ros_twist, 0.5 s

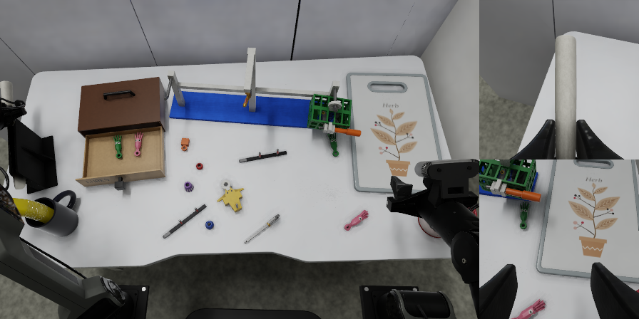R 222 -304 221, 74 5 -67, 6 -100 0, 55. L 447 610 141, 69 21 -69, 29 -96 -1, 16. Camera 3 -5 844, 40 4 -92, 0 -100 -4

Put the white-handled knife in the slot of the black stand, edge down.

right_twist: {linear: {x: -0.002, y: 0.000, z: -0.004}, angular: {x: -0.01, y: 0.01, z: 0.00}}
right_gripper: {position: 0.056}
left_twist: {linear: {x: 0.001, y: 0.000, z: -0.008}, angular: {x: 0.00, y: 0.00, z: 0.00}}
left_gripper: {position: 0.000}
